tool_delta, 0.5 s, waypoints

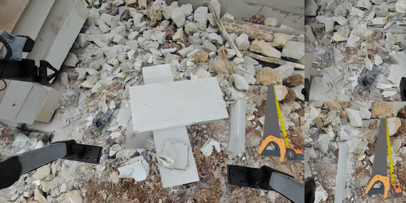R 467 402 155, 7 88 48, 99 -1 -13, 98. L -421 406 267, 4 88 48, 99 2 -13, 98. Camera 822, -7 94 33, 100 7 0

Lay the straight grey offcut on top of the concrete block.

R468487545500489502486
